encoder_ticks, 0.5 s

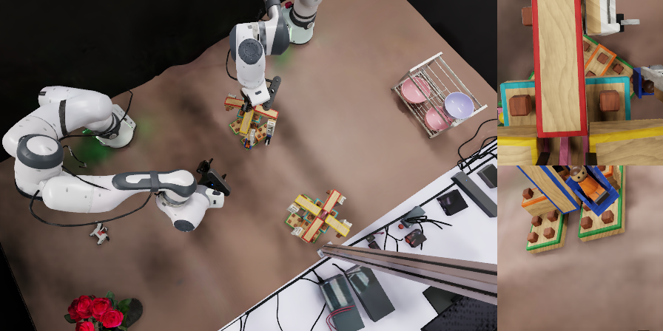R joints -42 52 63 -120 2 127 -72, 423 -207 123, -48 60 -64, 86 17 -49, 87. L joints 49 -47 -89 -107 -48 101 -64, 312 29 284, 0 0 -100, 60 -80 0, 23. Camera 724 -233 1329, -19 12 -97, 53 85 0
1574,2636,2766,683,2069,3496,1231,87,2606,1513,1033,831,1505,3197,1318,23

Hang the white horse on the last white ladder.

1457,2399,2786,574,2131,3455,1429,88,2606,1513,1033,831,1505,3197,1318,23
